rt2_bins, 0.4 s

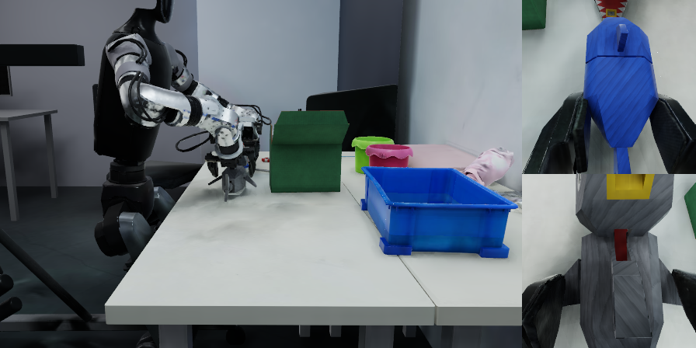R 215 -52 45, 4 65 -76, 100 -7 0, 80. L 230 145 42, -6 -81 -59, -100 6 1, 41. Camera 307 -1138 272, -2 98 -20, 100 2 0

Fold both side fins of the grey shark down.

0 128 128 122 129 127 129 100 126 98 126 126 128 127 165
